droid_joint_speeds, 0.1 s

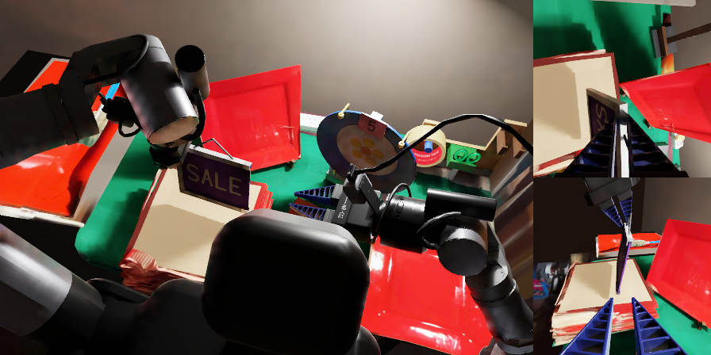R joints -32 -53 2 -132 -109 57 -117, 311 -2 203, 14 98 -17, 99 -14 0, 25. L joints -5 147 36 -113 128 76 -44, 353 225 244, 38 20 -90, 92 -11 37, 15. Camera -76 -40 843, 55 13 -83, 24 -97 0

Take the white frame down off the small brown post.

[0.00, 0.00, 0.00, 0.00, 0.00, 0.00, 0.00, 0.76, -0.01, 0.03, 0.04, -0.01, 0.07, 0.00, -0.04, 1.00]
